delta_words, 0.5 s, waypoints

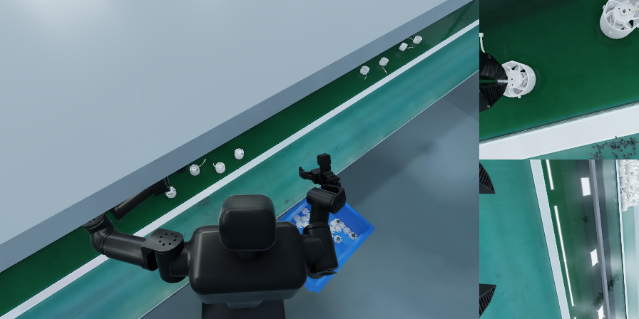R 349 1160 683, -24 57 79, 95 -4 32, 94. L -348 1244 587, 1 100 1, 32 1 -95, 2. Camera 1308, 1 85 52, 100 -1 0

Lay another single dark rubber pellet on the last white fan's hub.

R open 1 L right 2 down 4 away 3 tipaway 0 close 2
